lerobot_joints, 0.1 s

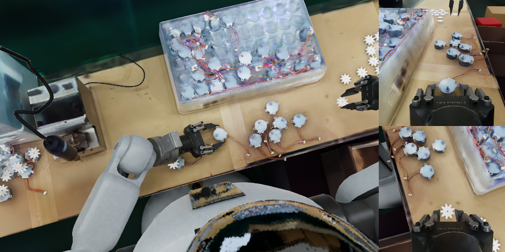R joints -97 -29 -5 105 45 12 -23, 238 -460 62, 10 29 -95, 95 -33 0, 31. L joints 81 -65 1 -109 13 20 49, 243 -98 15, 9 -81 -57, -99 -11 -1, 50. Camera 97 34 1014, 19 -5 -98, -25 -97 0
{"right_j1.pos": -96.6, "right_j2.pos": -28.8, "right_j3.pos": -4.6, "right_j4.pos": 104.8, "right_j5.pos": 45.5, "right_j6.pos": 11.5, "right_j7.pos": -22.6, "right_grip.pos": 31, "left_j1.pos": 80.8, "left_j2.pos": -65.3, "left_j3.pos": 0.9, "left_j4.pos": -108.9, "left_j5.pos": 13.0, "left_j6.pos": 19.9, "left_j7.pos": 49.4, "left_grip.pos": 49}

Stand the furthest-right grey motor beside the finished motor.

{"right_j1.pos": -96.6, "right_j2.pos": -29.5, "right_j3.pos": -2.6, "right_j4.pos": 110.5, "right_j5.pos": 45.3, "right_j6.pos": 6.9, "right_j7.pos": -19.9, "right_grip.pos": 20, "left_j1.pos": 80.8, "left_j2.pos": -65.3, "left_j3.pos": 0.9, "left_j4.pos": -108.9, "left_j5.pos": 13.0, "left_j6.pos": 19.9, "left_j7.pos": 49.4, "left_grip.pos": 35}
